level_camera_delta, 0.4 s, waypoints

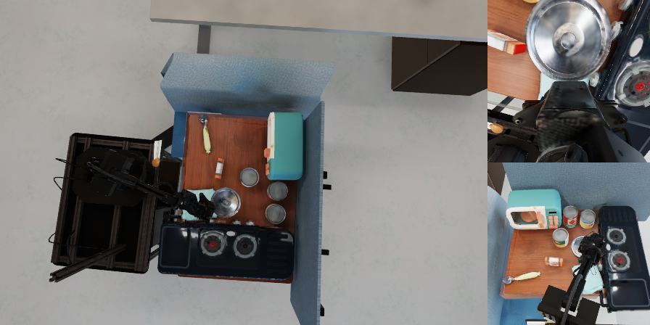R -124 1057 -48, -3 100 1, 22 2 -97, 19. Camera 1152, 0 100 10, 100 0 0

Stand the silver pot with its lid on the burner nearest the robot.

R457493412498540498486
